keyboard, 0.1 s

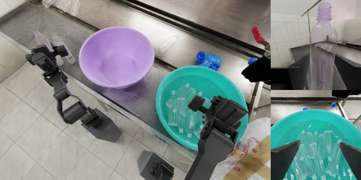R 343 550 168, 45 64 63, 81 0 -58, 86. L -482 549 508, -42 -1 91, 90 5 42, 48. Camera 840, 1 91 41, 100 -1 0

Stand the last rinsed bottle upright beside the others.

L> a4 f11 w7 x5
